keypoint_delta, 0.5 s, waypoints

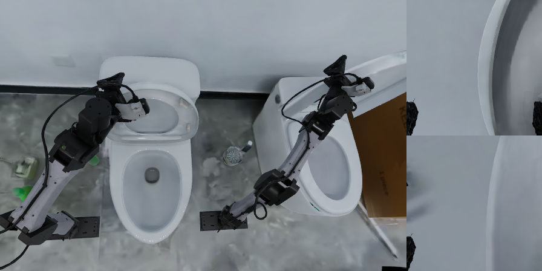R 629 692 507, 43 -27 86, 85 44 -29, 94. L -98 739 380, 33 31 89, 34 84 -42, 94. Camera 1591, 17 93 31, 98 -18 0

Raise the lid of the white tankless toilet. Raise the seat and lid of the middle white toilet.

R505534559517510502507502490 L503504556515478506516482492
